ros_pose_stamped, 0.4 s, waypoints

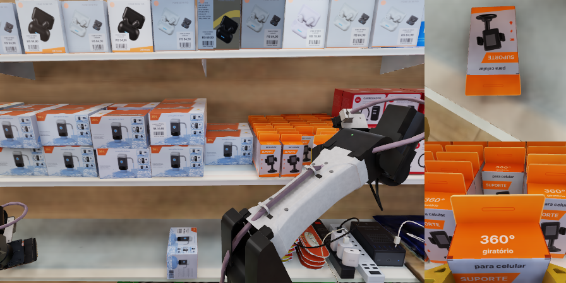R 275 -435 381, 97 14 -19, 14 -99 -1, 48. L 309 401 71, 67 37 -64, 47 -88 -2, 86. Camera -321 -173 577, 96 1 -26, 1 -100 0
right_pose: {position: {x: 0.2754, y: -0.4346, z: 0.3813}, orientation: {x: -0.770, y: -0.050, z: -0.634, w: 0.047}}
right_gripper: {position: 0.0483}
left_pose: {position: {x: 0.3094, y: 0.4014, z: 0.0706}, orientation: {x: -0.878, y: -0.217, z: -0.411, w: 0.111}}
left_gripper: {position: 0.0857}

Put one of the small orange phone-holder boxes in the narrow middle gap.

right_pose: {position: {x: 0.2752, y: -0.4358, z: 0.3806}, orientation: {x: -0.771, y: -0.047, z: -0.634, w: 0.048}}
right_gripper: {position: 0.0051}
left_pose: {position: {x: 0.3106, y: 0.4033, z: 0.0778}, orientation: {x: -0.871, y: -0.223, z: -0.423, w: 0.110}}
left_gripper: {position: 0.0867}
